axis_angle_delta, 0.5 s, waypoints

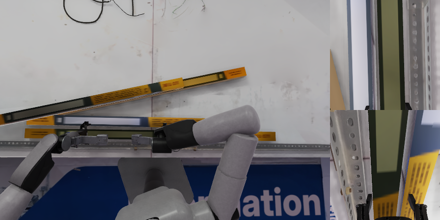R 285 -159 48, 12 -18 -98, 92 -34 18, 69. L 419 197 48, 12 -17 -98, -92 35 -17, 70. Camera 305 -100 1085, 9 -10 -99, -34 -94 6

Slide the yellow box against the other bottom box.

right position: 1.3 -0.6 -0.1; rotation: -0.76 0.37 -0.54 0.4; gripper: 7.0
left position: 1.5 -0.8 -0.1; rotation: -0.32 0.76 -0.56 0.2; gripper: 7.0
